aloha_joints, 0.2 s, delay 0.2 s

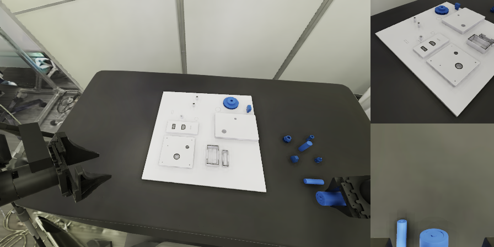R joints -18 92 60 -49 14 68, 275 -341 57, 7 -27 -96, -100 -6 -6, 29. L joints 25 75 47 -32 54 55, 296 262 119, 60 -61 -51, -70 -71 2, 74. Camera 191 13 515, 54 8 -84, 8 -100 -4
[0.443, 1.317, 0.814, -0.565, 0.948, 0.952, 1.00, -0.320, 1.603, 1.046, -0.860, 0.239, 1.181, 0.40]

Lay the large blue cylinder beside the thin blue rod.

[0.443, 1.317, 0.814, -0.565, 0.948, 0.952, 1.00, -0.333, 1.665, 0.977, -0.798, 0.248, 1.219, 0.30]
